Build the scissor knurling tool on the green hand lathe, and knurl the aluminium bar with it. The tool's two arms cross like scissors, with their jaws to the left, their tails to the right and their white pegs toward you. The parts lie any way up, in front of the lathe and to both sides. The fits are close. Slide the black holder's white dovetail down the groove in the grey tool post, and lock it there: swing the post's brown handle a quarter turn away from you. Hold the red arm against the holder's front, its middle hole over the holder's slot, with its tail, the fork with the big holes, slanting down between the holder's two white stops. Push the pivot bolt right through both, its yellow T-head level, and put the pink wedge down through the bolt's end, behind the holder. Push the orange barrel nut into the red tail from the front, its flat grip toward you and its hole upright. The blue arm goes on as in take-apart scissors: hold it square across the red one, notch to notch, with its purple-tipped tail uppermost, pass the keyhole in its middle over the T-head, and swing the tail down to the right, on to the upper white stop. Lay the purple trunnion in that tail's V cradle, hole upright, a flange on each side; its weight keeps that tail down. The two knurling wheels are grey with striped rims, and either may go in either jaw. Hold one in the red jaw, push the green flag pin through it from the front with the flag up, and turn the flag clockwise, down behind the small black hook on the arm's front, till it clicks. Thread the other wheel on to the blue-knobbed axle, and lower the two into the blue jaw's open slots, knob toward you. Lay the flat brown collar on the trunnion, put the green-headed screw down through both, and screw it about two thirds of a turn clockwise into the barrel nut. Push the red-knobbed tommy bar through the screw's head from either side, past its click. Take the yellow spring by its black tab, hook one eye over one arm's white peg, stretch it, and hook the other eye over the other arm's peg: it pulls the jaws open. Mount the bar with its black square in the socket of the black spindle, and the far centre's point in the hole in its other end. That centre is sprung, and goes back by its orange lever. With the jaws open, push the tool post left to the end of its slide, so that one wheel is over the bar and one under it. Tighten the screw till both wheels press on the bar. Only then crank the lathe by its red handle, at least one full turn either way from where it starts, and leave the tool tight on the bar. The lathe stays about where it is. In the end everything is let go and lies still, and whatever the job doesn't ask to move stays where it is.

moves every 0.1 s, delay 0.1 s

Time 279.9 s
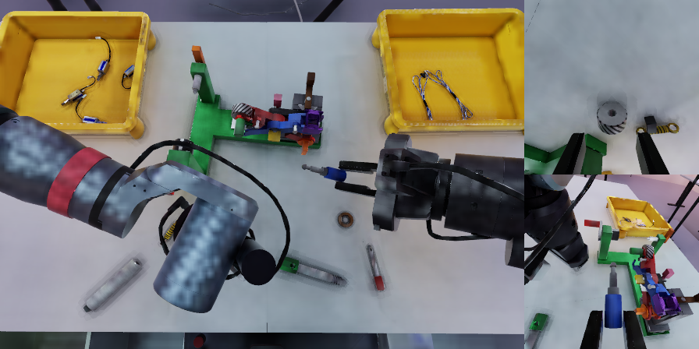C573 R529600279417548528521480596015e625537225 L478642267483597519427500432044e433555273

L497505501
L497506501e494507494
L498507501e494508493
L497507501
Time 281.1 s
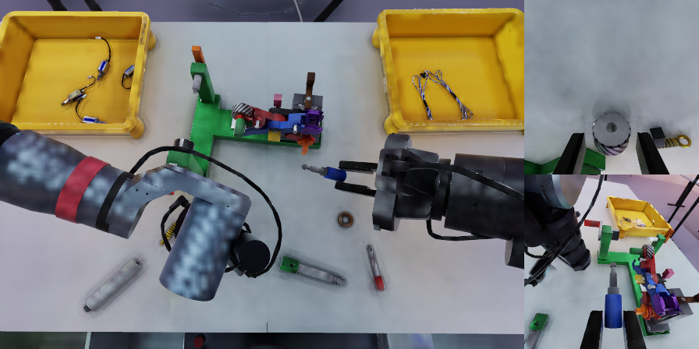C573 R529600279417548528521480596015e625537225 L477648269482597519427500432044e431559271

L499504499e495506494
L499503499
L499502501
L499502501
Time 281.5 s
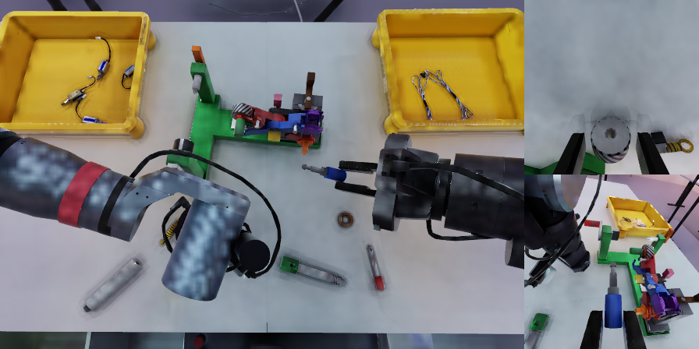C573 R529600279417548528521480596015e625537225 L476649269482597519427500432044e431561269

L499503500
L499503500
L499503500
L499503500
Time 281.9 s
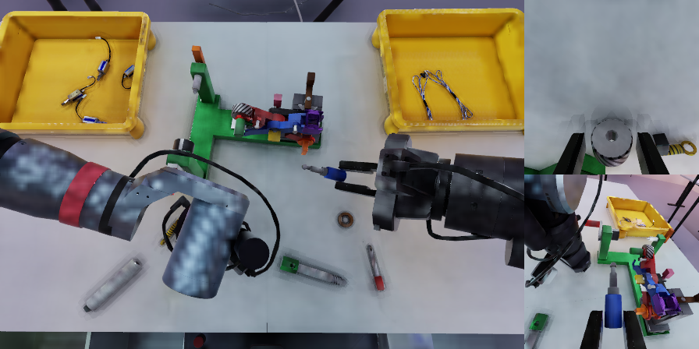C573 R529600279417548528521480596015e625537225 L476650269482597519427500432044e431561269

L499503499
L500503499
L500503499
L500502499
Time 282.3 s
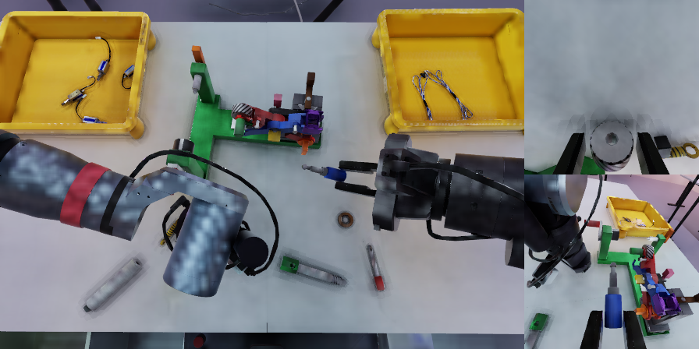C573 R529600279417548528521480596015e625537225 L476651269482597519427500432044e431561269

hold
hold
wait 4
L500500500500501499460
L500500500500501499460
